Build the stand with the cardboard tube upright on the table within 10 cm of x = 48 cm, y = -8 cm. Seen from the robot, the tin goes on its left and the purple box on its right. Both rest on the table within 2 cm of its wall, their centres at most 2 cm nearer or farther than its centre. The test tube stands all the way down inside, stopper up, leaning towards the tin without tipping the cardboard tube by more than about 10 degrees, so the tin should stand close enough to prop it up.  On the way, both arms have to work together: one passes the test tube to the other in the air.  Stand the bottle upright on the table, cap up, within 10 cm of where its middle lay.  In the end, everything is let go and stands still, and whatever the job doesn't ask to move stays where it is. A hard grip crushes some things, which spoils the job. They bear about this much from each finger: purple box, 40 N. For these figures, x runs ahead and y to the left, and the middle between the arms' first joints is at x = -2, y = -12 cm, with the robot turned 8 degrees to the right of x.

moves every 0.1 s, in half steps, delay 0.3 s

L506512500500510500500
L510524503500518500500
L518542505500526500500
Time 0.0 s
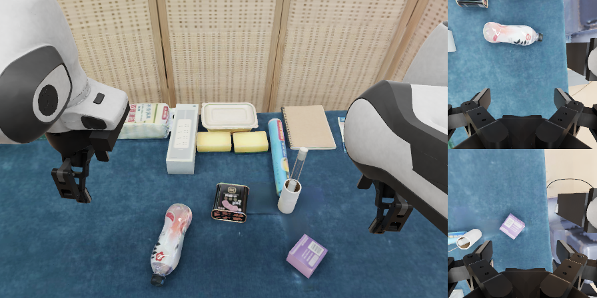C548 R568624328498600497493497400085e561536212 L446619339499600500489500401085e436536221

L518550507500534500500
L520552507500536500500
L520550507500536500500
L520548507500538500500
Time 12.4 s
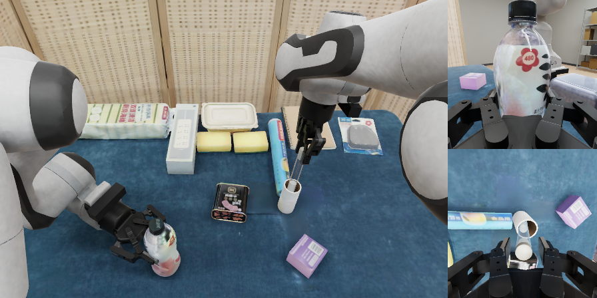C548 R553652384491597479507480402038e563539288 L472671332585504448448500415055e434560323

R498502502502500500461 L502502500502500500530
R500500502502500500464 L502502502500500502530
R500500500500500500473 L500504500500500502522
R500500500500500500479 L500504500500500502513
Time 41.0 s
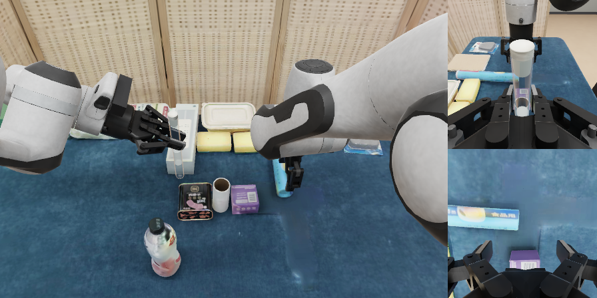C548 R546668381500600500506500400085e559537286 L484630376587549504505499400020e437530276

L562534509500500502490
L530538506
L512532505
L500516502
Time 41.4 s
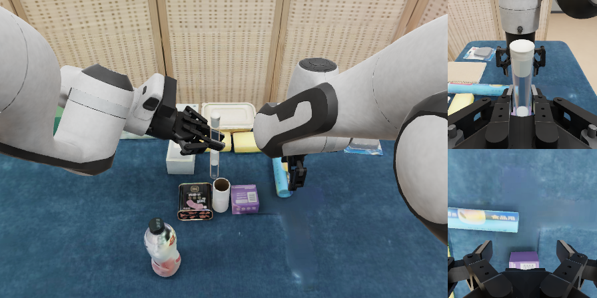C548 R546668380500600500506500400085e559537285 L504633377587550504505499400020e442530278

L498504502
hold
hold
hold
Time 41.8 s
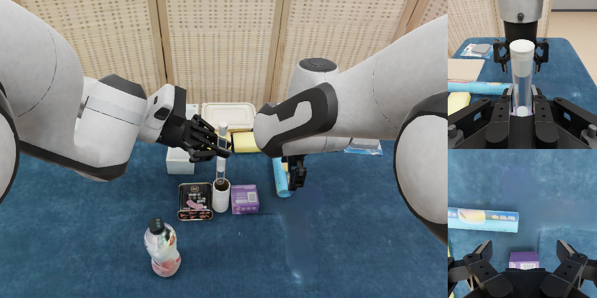C548 R546668380500600500506500400085e559537285 L506638377587550504505499400020e444532283

hold
L500514500502500498490
L498528500502498494490
L496552500500498492490
L496562502500500492490
L496560504500500492490
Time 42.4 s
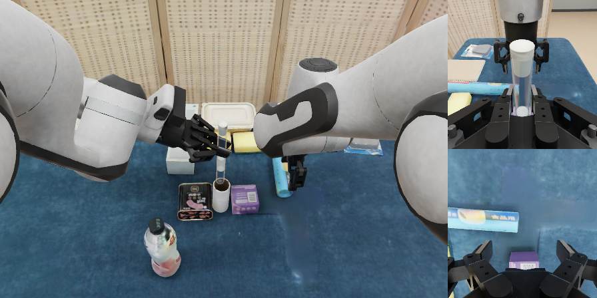C548 R546668380500600500506500400085e559537285 L506640378587549505505500400020e444532284

L496554504502500492490
L496532502
L496526502500500492490
L496524504501500490490
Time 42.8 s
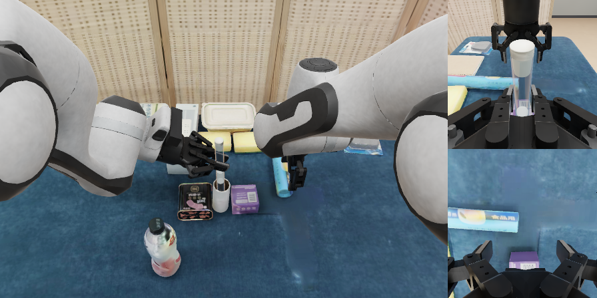C548 R546668380500600500506500400085e559537285 L505652377589544506506500400020e445536293

L494526502500500492490
L494524502500500492490
L500512504502500492490
L496520502502500492490
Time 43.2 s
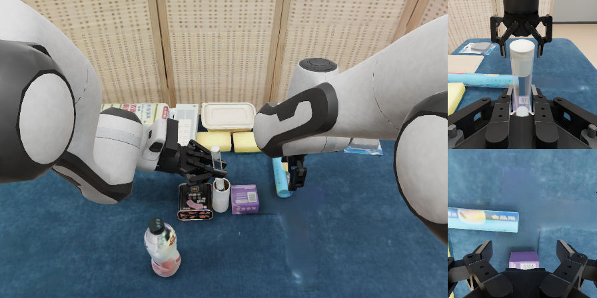C548 R546668380500600500506500400085e559537285 L504658377592540506506500400020e445539299

L496518502500500494490
L498512502500500494490
L496512504500500494490
L496516502500500494490
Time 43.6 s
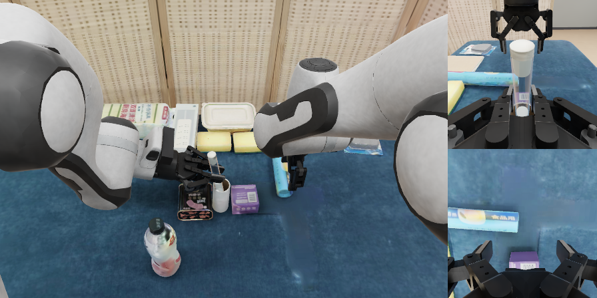C548 R546668380500600500506500400085e559537285 L503662377594535506506500400020e445542304

L496514502
L500504502
hold
L502500500500500498527
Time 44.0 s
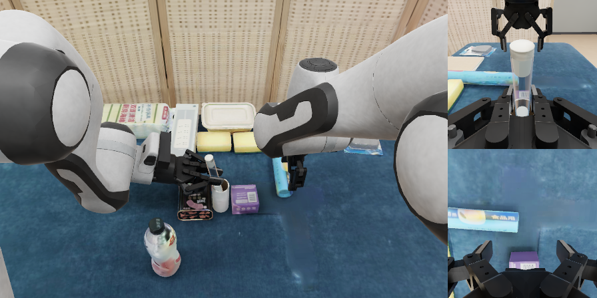C548 R546668380500600500506500400085e559537285 L502665377595531506507500400020e445545307

L502500500500500498527
L502502500500500498527
L500502502500500500518
L500502502500500500509
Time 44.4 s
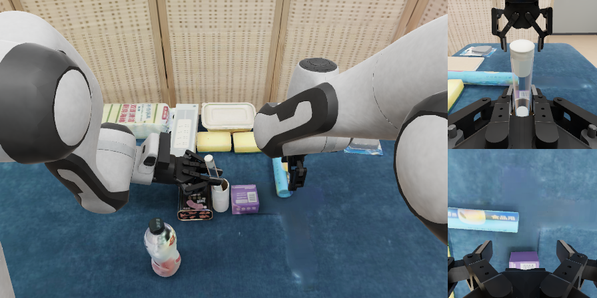C548 R546668380500600500506500400085e559537285 L502665377595531506506500400025e444545308

hold
hold
hold
hold
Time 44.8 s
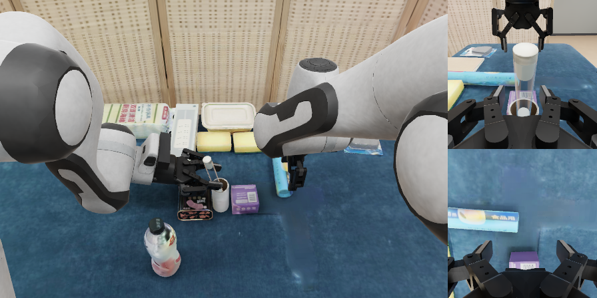C548 R546668380500600500506500400085e559537285 L502665377595531506507500400047e444545308

hold
L478488497
L454476495
L420458491
L408450491
L416454489
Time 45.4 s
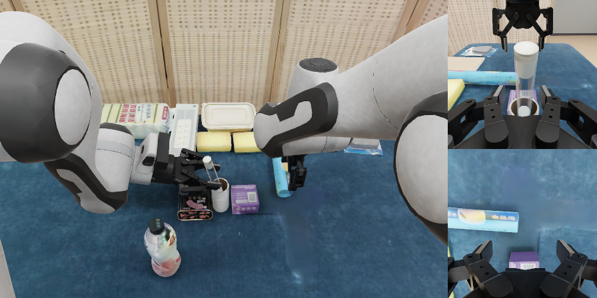C548 R546668380500600500506500400085e559537285 L500664378595531506507500400047e443545307

L430462490
L454474491
L468480494
L488490495
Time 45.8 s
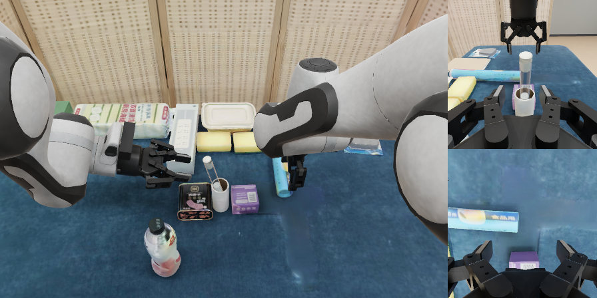C548 R546668380500600500506500400085e559537285 L482655377595530507507500400047e437540301

L498498498
hold
hold
hold
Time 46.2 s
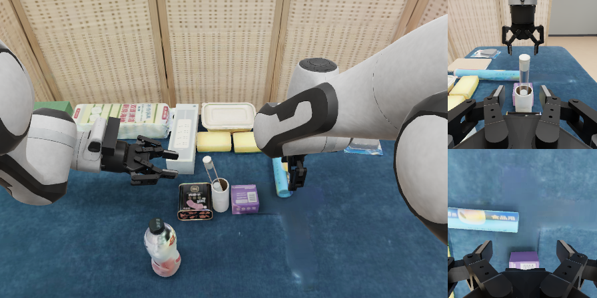C548 R546668380500600500506500400085e559537285 L476651376595530507507500400047e435539299

hold
hold
hold
hold
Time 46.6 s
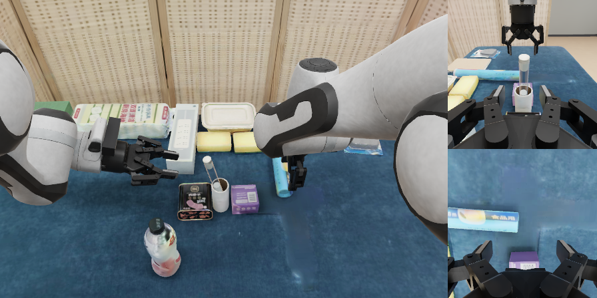C548 R546668380500600500506500400085e559537285 L476652376595530506507500400047e435539299

hold
hold
hold
hold
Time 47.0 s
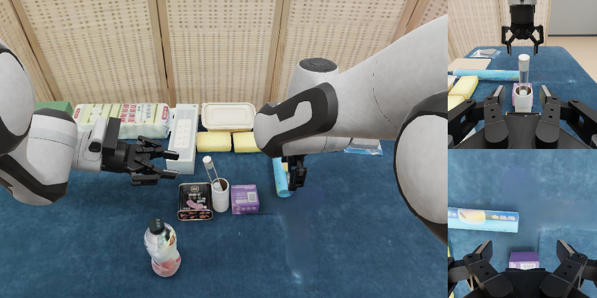C548 R546668380500600500506500400085e559537285 L476652376595530506506500400047e435539299

hold
hold
hold
hold
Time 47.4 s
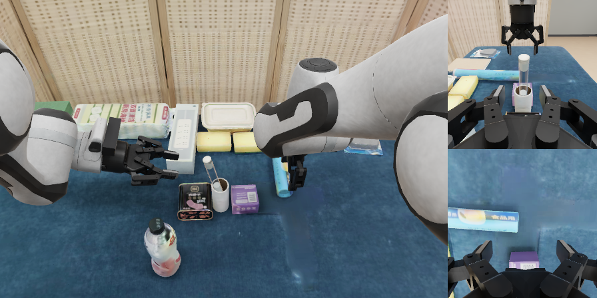C548 R546668380500600500506500400085e559537285 L476652376595530506506500400047e435539299

done
